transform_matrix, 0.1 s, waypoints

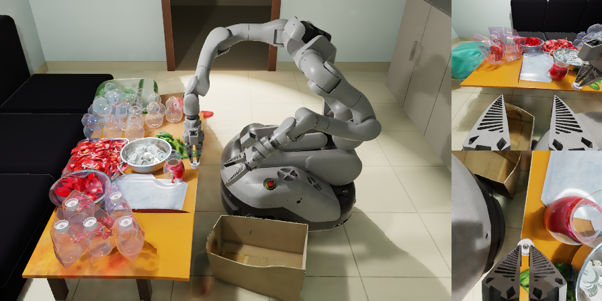R 474 -18 332, 0 0 -100, 100 2 0, 20. L 344 261 449, 76 -5 -65, -6 -100 1, 118. Camera 482 1571 1470, -8 -82 -56, -99 10 0
right matrix: -0.020 1.000 -0.003 0.474 1.000 0.020 0.004 -0.018 0.004 -0.003 -1.000 0.332; gripper: 0.020
left matrix: 0.650 -0.064 0.757 0.344 -0.034 -0.998 -0.055 0.261 0.759 0.010 -0.651 0.449; gripper: 0.118

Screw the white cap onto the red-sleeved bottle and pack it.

right matrix: -0.052 0.999 -0.017 0.474 0.995 0.053 0.085 -0.016 0.086 -0.013 -0.996 0.343; gripper: 0.060
left matrix: 0.617 -0.225 0.754 0.374 -0.124 -0.974 -0.189 0.241 0.777 0.023 -0.629 0.449
